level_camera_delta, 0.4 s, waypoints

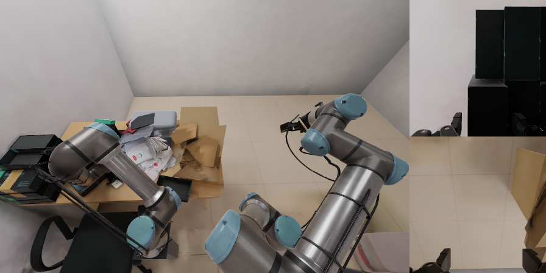R 412 559 503, -2 88 48, -100 -1 -2, 87. L -856 762 480, -100 0 -7, 0 100 0, 66. Camera 987, 1 77 64, 100 -1 0

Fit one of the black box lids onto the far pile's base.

L499500500500500500496
